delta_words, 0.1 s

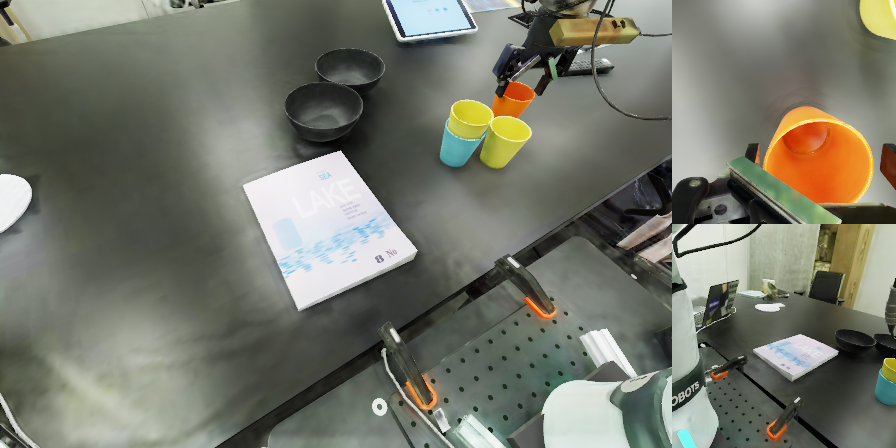R 409 402 646, 0 100 -2, -99 0 -14, 88. Camera 483, 2 81 58, 100 -3 0

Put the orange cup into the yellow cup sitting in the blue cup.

R down 7 away 9 tipaway 1 open 1
